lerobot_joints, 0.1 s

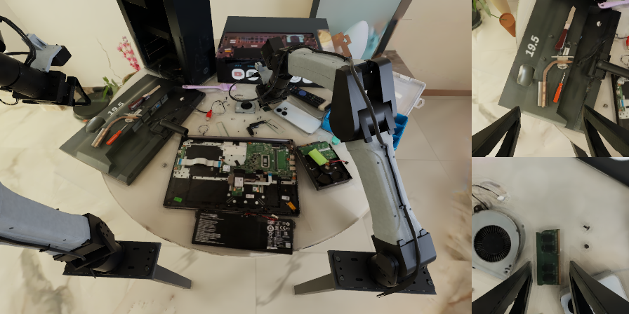R joints 24 146 127 -48 0 -1, 535 -72 21, 36 16 -92, 42 -91 0, 44. L joints 28 84 80 -60 16 30, 323 433 209, 49 -4 -87, -8 -100 0, 70. Camera -77 -2 556, 57 5 -82, 5 -100 -3
{"right_j1.pos": 23.9, "right_j2.pos": 146.1, "right_j3.pos": 127.2, "right_j4.pos": -48.1, "right_j5.pos": -0.3, "right_j6.pos": -1.3, "right_grip.pos": 45, "left_j1.pos": 28.4, "left_j2.pos": 84.4, "left_j3.pos": 79.9, "left_j4.pos": -60.4, "left_j5.pos": 15.6, "left_j6.pos": 29.5, "left_grip.pos": 72}

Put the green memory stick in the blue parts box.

{"right_j1.pos": 23.9, "right_j2.pos": 146.1, "right_j3.pos": 125.5, "right_j4.pos": -46.0, "right_j5.pos": -0.6, "right_j6.pos": -1.0, "right_grip.pos": 46, "left_j1.pos": 28.4, "left_j2.pos": 84.4, "left_j3.pos": 79.9, "left_j4.pos": -60.4, "left_j5.pos": 15.6, "left_j6.pos": 29.5, "left_grip.pos": 72}
